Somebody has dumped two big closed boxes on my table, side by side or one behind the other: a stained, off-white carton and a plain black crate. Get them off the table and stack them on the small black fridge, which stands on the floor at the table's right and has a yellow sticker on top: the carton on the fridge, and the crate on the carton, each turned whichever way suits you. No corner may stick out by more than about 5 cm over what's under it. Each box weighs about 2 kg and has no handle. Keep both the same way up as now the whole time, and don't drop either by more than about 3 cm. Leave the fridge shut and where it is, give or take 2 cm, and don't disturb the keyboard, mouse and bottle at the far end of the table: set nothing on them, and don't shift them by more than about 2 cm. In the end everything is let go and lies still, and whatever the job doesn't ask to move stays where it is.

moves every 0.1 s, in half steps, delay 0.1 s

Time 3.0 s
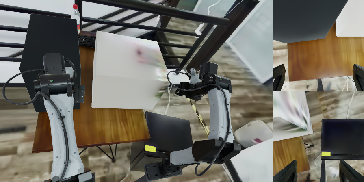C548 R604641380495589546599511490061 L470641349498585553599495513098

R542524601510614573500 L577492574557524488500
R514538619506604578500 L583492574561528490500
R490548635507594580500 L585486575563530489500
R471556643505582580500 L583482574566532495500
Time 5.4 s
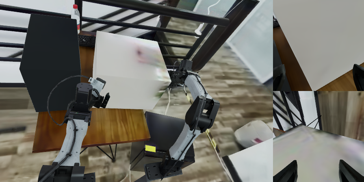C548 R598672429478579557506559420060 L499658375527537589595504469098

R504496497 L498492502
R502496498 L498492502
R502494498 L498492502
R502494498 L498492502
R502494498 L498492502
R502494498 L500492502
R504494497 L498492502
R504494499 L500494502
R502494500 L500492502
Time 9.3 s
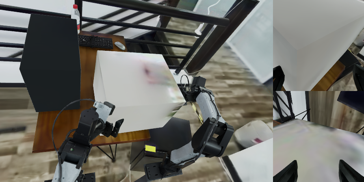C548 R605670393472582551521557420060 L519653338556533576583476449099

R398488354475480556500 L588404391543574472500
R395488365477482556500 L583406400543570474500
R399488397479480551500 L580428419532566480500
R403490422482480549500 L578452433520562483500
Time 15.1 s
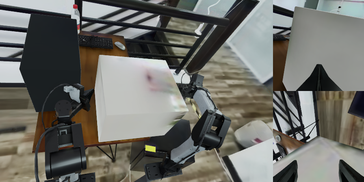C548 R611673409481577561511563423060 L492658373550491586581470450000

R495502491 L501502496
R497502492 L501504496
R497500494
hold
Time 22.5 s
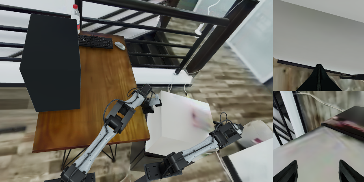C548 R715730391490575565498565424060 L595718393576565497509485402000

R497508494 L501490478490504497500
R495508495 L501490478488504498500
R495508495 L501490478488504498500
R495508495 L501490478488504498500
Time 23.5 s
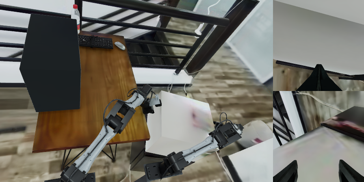C548 R715731391490576565498565424060 L596717392577564496508484402000

R497504496 L500492484492504499500
R497504496 L500492486492504499500
L500492486492504499500
L500492486492502499500
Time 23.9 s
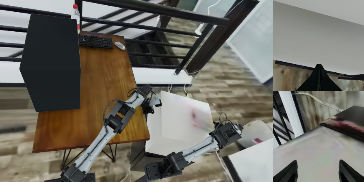C548 R715731390489576564498564423060 L595717392577564495508483402000

L500492488494502499500
L500494488494502499500
R528466512502500482500 L476468499505500509500
R554436523503500465500 L449442509517496518500
R559408534506496453500 L419424499516494526500
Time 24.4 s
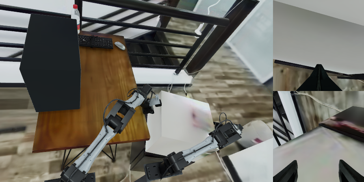C548 R716732390491577563499564423060 L595717391575566495508483402000

R560380540507494447500 L404408489516492526500
R548356556508490442500 L378412478510488527500
R531350564506488443500 L360428464506484529500
R502358574503492451500 L342448449502482530500
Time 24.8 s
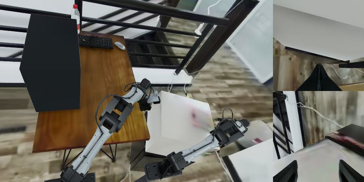C548 R724717394507576565513564424060 L581703388567574503515490402000

R482368579503496459500 L334456440500480530500
R459378584502498467500 L324458439504474528500
R445380588502500471500 L321456442509470525500
R425388589505502479500 L314462440513466522500
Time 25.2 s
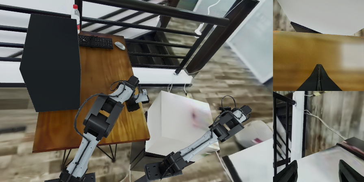C548 R719698406518573565528560425060 L554694377555583510529493405000

R411394591508504483500 L315464442517462520500
R397402591511506490500 L311472443517454518500
R389408592511508494500 L308480441514448516500
R379416589514508498500 L315486442513440506500
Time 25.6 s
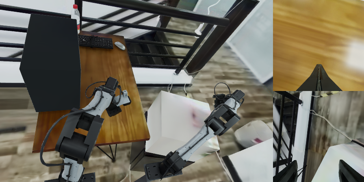C548 R702685421520572567533559426060 L524688366543586527551502414000

R371422588516510502500 L321490444512436496500
R362426583521510503500 L324494451513430488500
R360424584523510505500 L327492459516428482500
R355422580527510506500 L324496467519424477500
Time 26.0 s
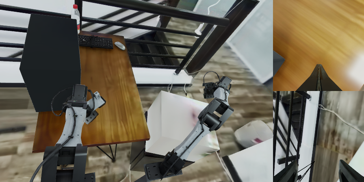C548 R677677434518570570532563429060 L492686355528583548580508440000

R355420580529510508500 L319500472521420477500
R351422575534510512500 L310488483527420478500
R350422571536510513500 L303472494536422479500
R347424565539510517500 L307460502544432480500
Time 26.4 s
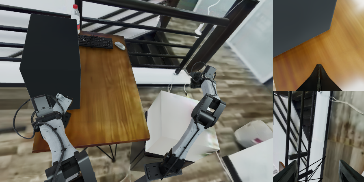C548 R650669446514564576528571435060 L459685349506576565599504486000

R347420563539510519500 L311462505547440477500
R349422559541510521500 L325454518556458478500
R350424555541510523500 L333442531562470483500
R355436546540510525500 L364434555567496487500
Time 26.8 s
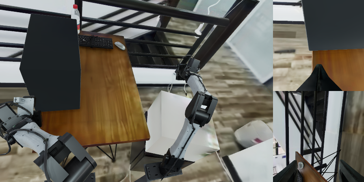C548 R622664455507555583521581445060 L429684346488563577597490523000

R359444543540508527500 L393432573569514489500
R368446536538508527500 L441436603568540493500
R373446531538506529500 L478442618566554495500
R389446527534506528500 L503452615557560500500
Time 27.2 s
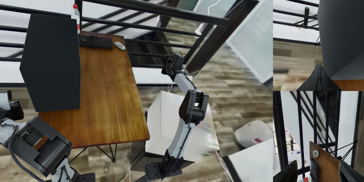C548 R596660460501544590511589457060 L412680356494539592596476516000

R400452522532504526500 L518460606551562505500
R428462518525504519500 L525466583539552507500
R448472517520504515500 L524476561529542508500
R480490513509500507500 L508494529513518504500
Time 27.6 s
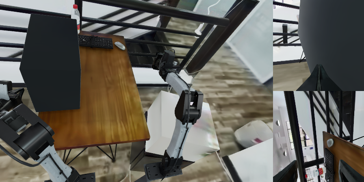C548 R579653461495532595501595468060 L412676371518518597596475487000

R497504508502496500500 L489510506500500502500
R503508508 L486516498496496499500
R497508508 L488516498
R499508508 L492516501
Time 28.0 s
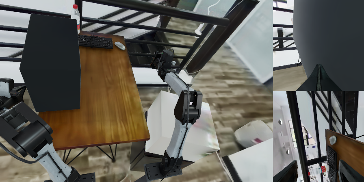C548 R577652461493531595499595469060 L413676373522516596596476482000

R499508508 L492512501
R501506508 L490512501
R501506508 L490512501
R501506508 L492512501
R501506508 L490510501
R501506508 L490510501
R501506508 L490510501
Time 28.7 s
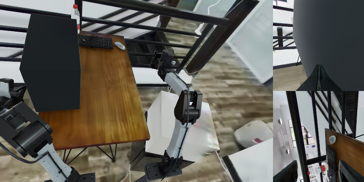C548 R577652461493531595500595469060 L413676373522516596595475482000

R501506508 L490510501
R499506508 L490510501
R499502506 L490510501
R499494504 L492510501
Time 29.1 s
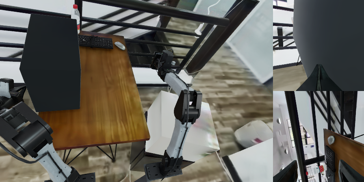C548 R577654462493532594501595468060 L413676373522516596595476482000

R499486504 L496510499
R499486504 L498506498
R499486504 L498502498
R499486504 L498502498
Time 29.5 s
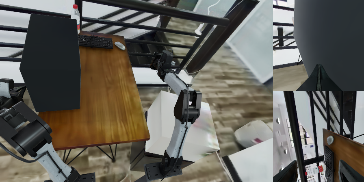C548 R577654462493532594501595468060 L413677374522517596596476483000

R499486504 L498502498
R499486504
R498488502
R498490502
R500494500
R500496500
